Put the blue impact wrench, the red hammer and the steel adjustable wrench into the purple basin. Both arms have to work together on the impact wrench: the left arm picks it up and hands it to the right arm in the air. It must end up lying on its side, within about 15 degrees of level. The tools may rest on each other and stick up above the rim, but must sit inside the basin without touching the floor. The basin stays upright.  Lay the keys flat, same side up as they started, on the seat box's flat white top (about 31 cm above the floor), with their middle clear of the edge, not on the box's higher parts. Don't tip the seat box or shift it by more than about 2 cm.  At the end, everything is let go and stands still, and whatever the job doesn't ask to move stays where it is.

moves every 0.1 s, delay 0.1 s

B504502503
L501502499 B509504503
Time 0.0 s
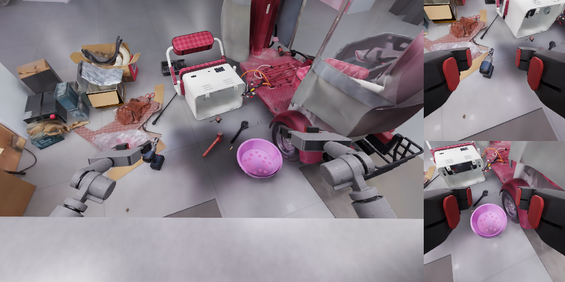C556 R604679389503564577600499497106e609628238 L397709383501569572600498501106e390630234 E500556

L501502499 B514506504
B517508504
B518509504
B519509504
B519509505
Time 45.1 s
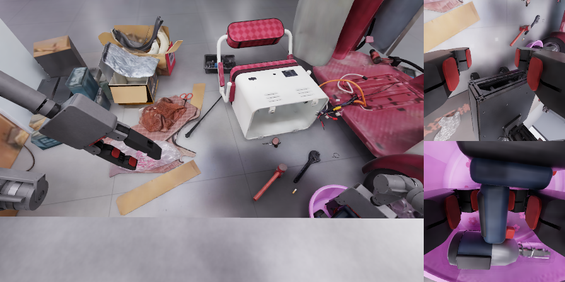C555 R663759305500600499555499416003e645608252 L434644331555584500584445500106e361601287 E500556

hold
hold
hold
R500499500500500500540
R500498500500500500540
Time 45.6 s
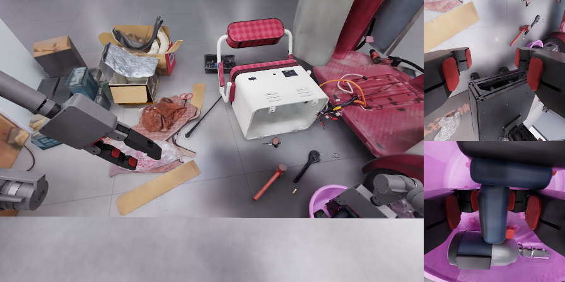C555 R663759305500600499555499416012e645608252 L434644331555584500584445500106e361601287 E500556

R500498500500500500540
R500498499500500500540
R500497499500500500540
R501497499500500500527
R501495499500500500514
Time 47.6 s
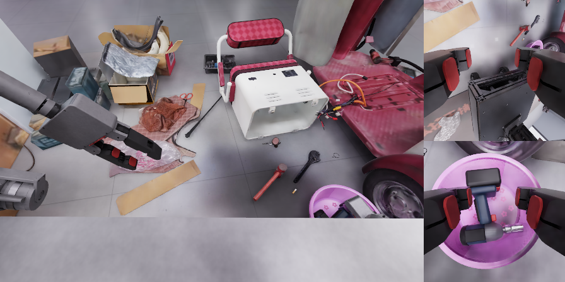C555 R664723293554582518532499405106e646608222 L434644331555584500584445500106e361601287 E500556

R497508496506506483500
R497506499504504489500
R498504500502502495500
hold
hold
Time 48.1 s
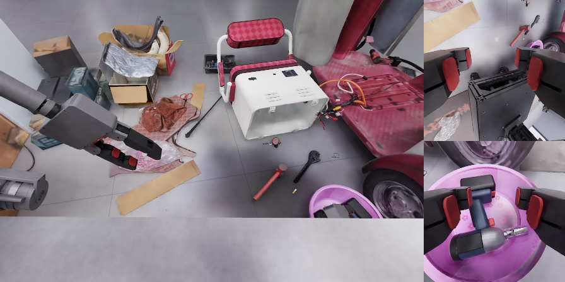C555 R663726290572567518524500403106e627622227 L434644331555584500584445500106e360601287 E500556

hold
B500500507
B499501512
B499502517
B499502521
B498503522
B498503523
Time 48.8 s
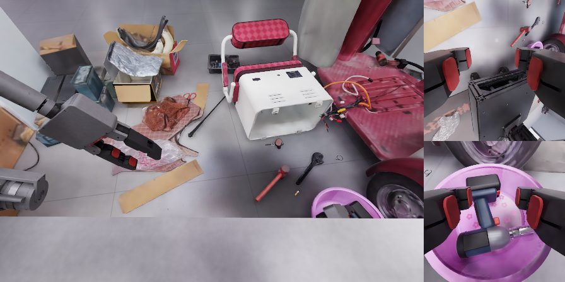C555 R663726290572567518524500403106e627622227 L434644331555584500584445500106e361601287 E500556

B498503523
B498504523
B498504523
B498504523
B498503523
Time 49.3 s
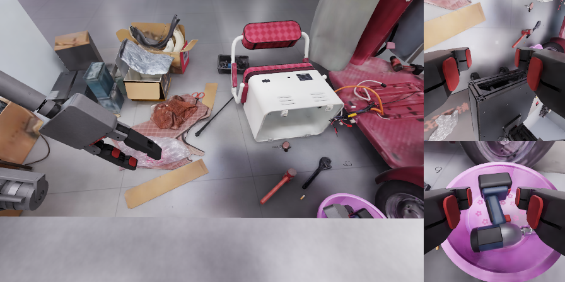C555 R669728293572567519525500403106e633623229 L439646331555584500584445501106e366602286 E500556

B498503523
B498503523
B498504523
B498504523
B499504523
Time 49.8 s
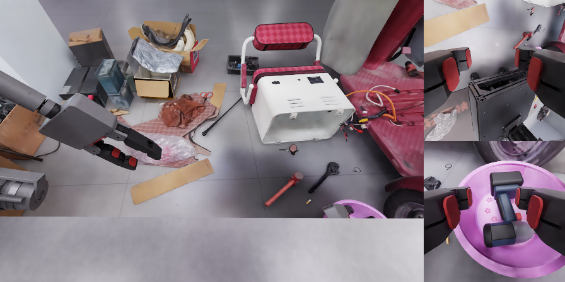C555 R669729289572567518524500403106e633625226 L440647329555584500584445500106e367604286 E500556

B499503523
B498503523
B498503523
B498504523
B498504523
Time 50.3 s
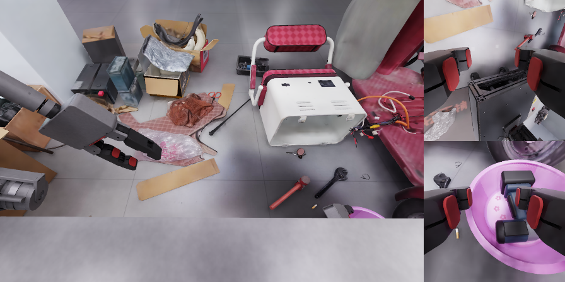C556 R673730291572567518524500403106e637625227 L444647330555584500584445501106e371604285 E500556

B498504523
B498503523
B498503523
B499503523
B499504523
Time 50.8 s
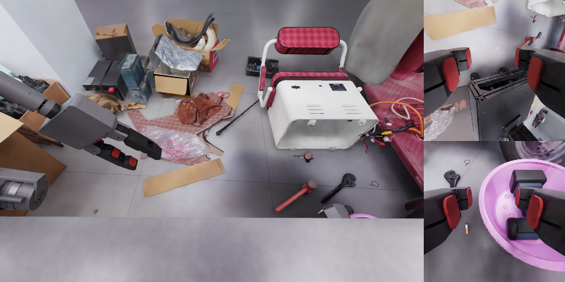C554 R669722299572567519525500403106e634618235 L440640336555584501584445501106e367597291 E500556

B499504523
B498504523
B498504523
B498503523
B498503523
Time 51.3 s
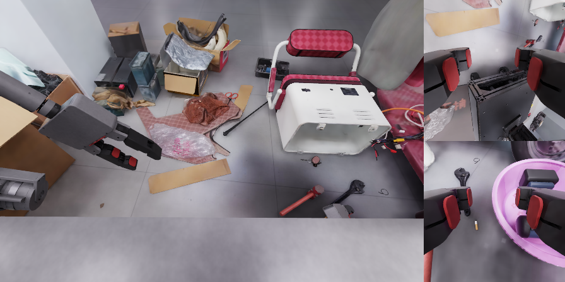C555 R668726290572567518524500403106e631622227 L439644331555584500584445500106e366601287 E500556

B498503523
B499504523
B499504523
B499504523
B498504523
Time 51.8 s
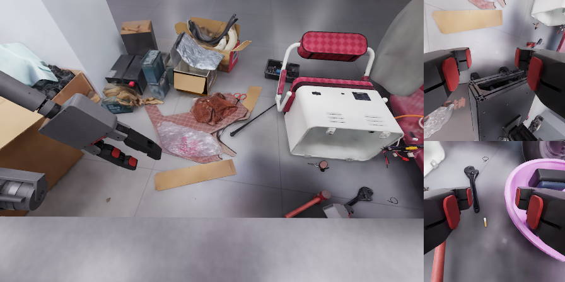C556 R670724291572567519525500403106e635620227 L441642329555584500584445501106e368599285 E500556

B498504523
B498504523
B498503523
B499503523
B499503523
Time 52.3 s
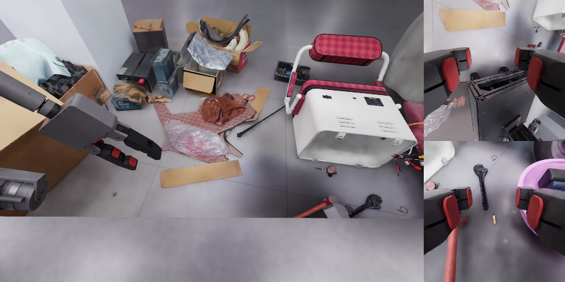C555 R667726295572567519525500403106e631622231 L437644333555584500584445501106e364601289 E500556

B499504523
B499504523
B498504523
B498504523
B498504523
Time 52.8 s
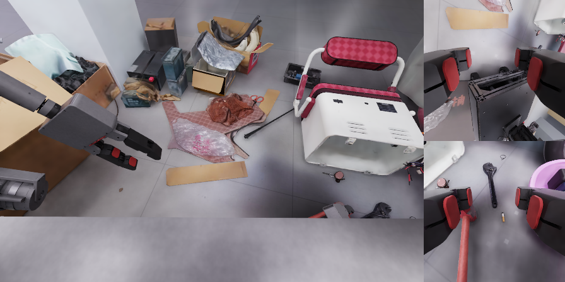C555 R667726295572567519525500403106e631622231 L437644333555584500584445501106e364601289 E500556

B499504523
B499504523
B499503523
B499503523
B498503523
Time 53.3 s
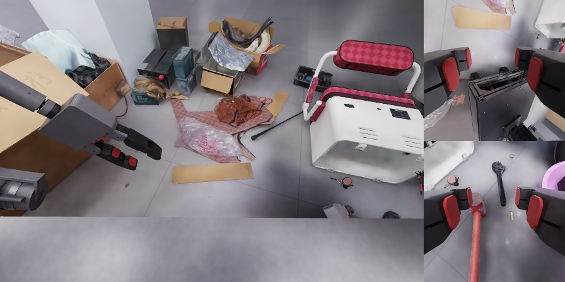C556 R669731288572567518524500403106e633627224 L440649327555584500584445501106e366606283 E500556

B498504523
B498504523
B499504523
B499504523
B499503518
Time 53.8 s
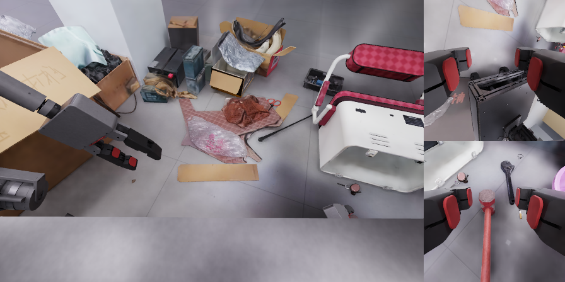C555 R667728294572567518524500403106e631624230 L438646333555584500584445501106e365603289 E500556

B499502512
B500502507
hold
hold
hold
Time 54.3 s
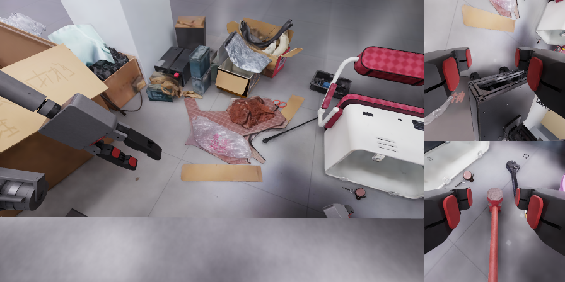C556 R669730291572567518524500403106e632626228 L440648331555584500584445500106e366605287 E500556

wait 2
R499508499500501500500
R496517497500502500500
R495533497
R497546498499501500500
R497549500
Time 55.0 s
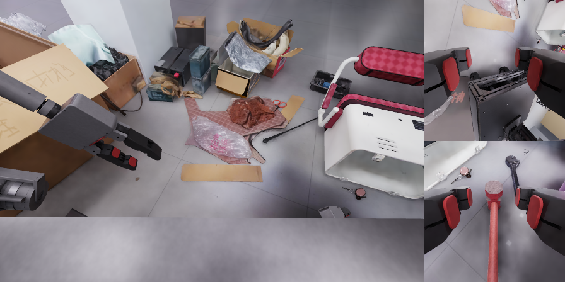C556 R669740290573566516522500402106e627628231 L440648331555584500584445500106e366605287 E500556

R497548501
R497537501
R497526501
R498513502
R499504501
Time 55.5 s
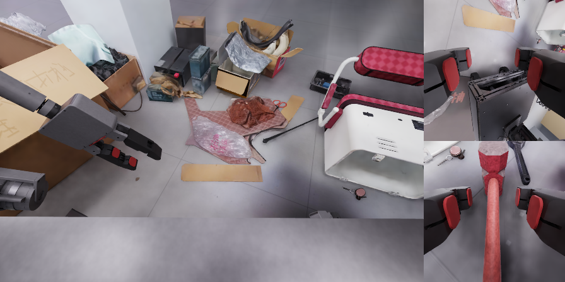C556 R668758290573566516522499402106e614631238 L440648331555584500584445500106e366605287 E500556

hold
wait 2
R500500500500500500460
R499500500500500500460
R500500500500500500460
R500500500500500500460
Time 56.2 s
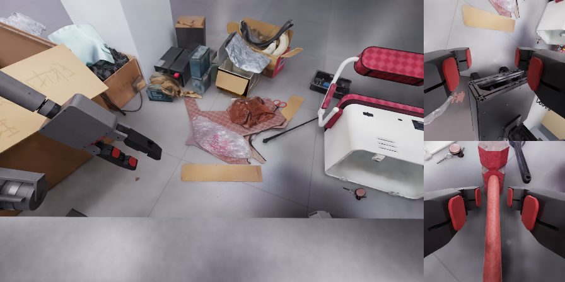C556 R668759290573567516522499402049e613632238 L440648331555584500584445500106e366605287 E500556

R500500500500500500482
R500499500500500500485
R500500500500500500483
R500500500500500500504 B500500500
hold
